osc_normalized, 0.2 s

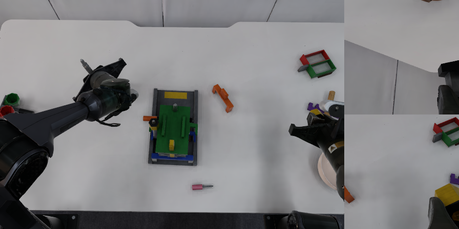R 241 -350 240, 77 -12 -63, -17 -99 -2, 25. L 405 217 168, 60 45 -66, -67 73 -12, 14. Camera -1 1 858, 38 0 -92, -1 -100 0

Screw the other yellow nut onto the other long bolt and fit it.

[0.000, 0.000, 0.000, 0.000, 0.000, 0.000, 1.00, 0.034, -0.151, 0.042, 0.001, -0.003, -0.065, 1.00]
